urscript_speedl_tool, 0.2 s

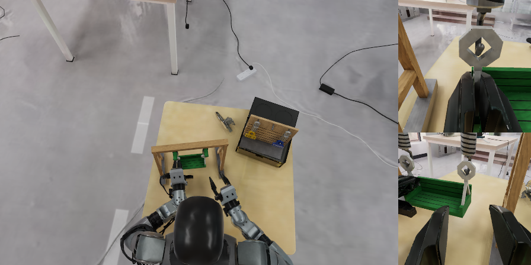R 85 953 247, -45 6 89, 89 0 45, 37. L -68 984 324, -10 10 99, 99 -3 10, 4. Camera 1073, 2 91 42, 100 -2 0

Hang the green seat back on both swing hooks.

speedl(in_tool([0.000, 0.000, 0.000, 0.00, 0.00, 0.00]), a=5) # right
rq_move(141) # right
speedl(in_tool([-0.015, 0.000, 0.015, 0.00, 0.00, 0.00]), a=5) # left
rq_move(255) # left
